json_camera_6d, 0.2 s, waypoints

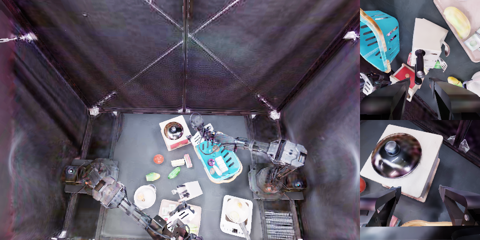R 65 74 1192, -53 -7 84, 72 -56 41, 63. L 10 385 958, 20 -21 96, -71 65 29, 26. Camera 1240, 0 -44 -90
{"right": {"position": [0.065, 0.074, 1.192], "rotation": [-0.442, -0.824, -0.353, 0.721, -0.561, 0.406], "gripper": 0.063}, "left": {"position": [0.010, 0.385, 0.958], "rotation": [0.680, 0.733, 0.023, -0.707, 0.647, 0.287], "gripper": 0.026}}

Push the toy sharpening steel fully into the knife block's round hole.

{"done": true}
